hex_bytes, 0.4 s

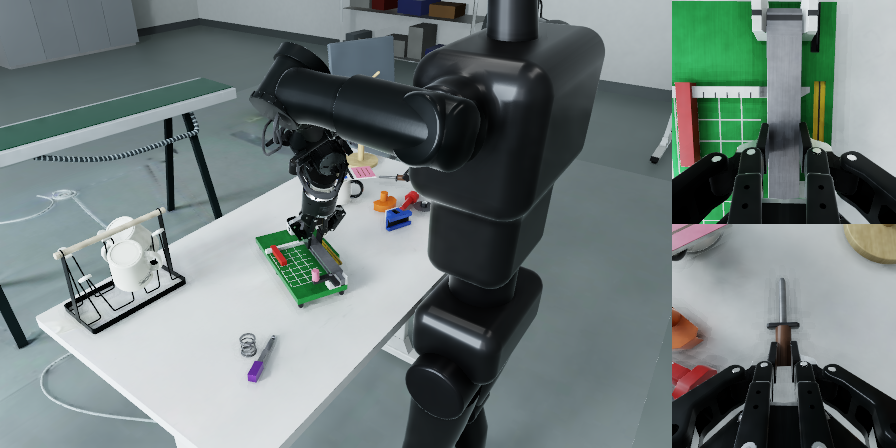R 210 662 1371, -52 84 16, 29 0 96, 16. L -54 648 997, -13 96 26, 89 0 45, 26. Camera 704, 0 52 86, 100 0 0

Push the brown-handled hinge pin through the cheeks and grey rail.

9AD71563E86581376DFFF80A7FF8067F980A801B9F
